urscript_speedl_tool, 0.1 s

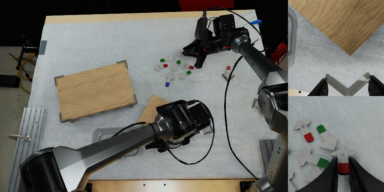R 142 793 480, -72 66 20, 26 0 97, 12. L 62 745 134, -2 100 1, 96 1 30, 44. Camera 837, -2 93 36, 100 2 0

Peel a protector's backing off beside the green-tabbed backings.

speedl(in_tool([0.000, -0.004, 0.000, 0.00, 0.00, 0.00]), a=5) # right
rq_move(255) # right
speedl(in_tool([0.001, 0.000, -0.003, 0.00, 0.02, 0.00]), a=5) # left
rq_move(255) # left
